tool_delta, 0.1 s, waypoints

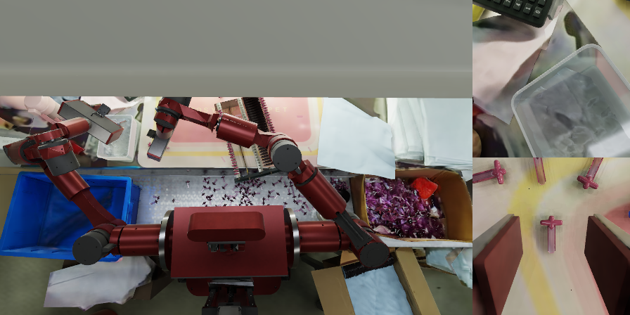R -275 839 302, -31 94 12, 34 -1 94, 36. L -441 757 375, 1 81 58, 81 34 -49, 92. Base. Camera 1036, 0 96 28, 100 0 0

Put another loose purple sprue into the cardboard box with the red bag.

R501498502501501499501 L501501500500500500499
